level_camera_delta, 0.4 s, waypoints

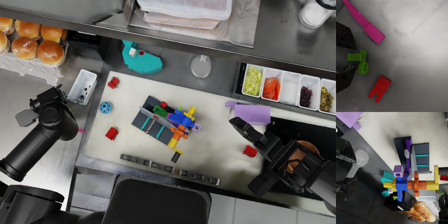R 205 829 169, -51 61 60, -54 -77 32, 29. L -412 1088 273, -11 99 11, -51 -15 85, 30. Camera 1110, 0 97 24, 100 0 0

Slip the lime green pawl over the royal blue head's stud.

R500500500500500500501 L499502500500500500470
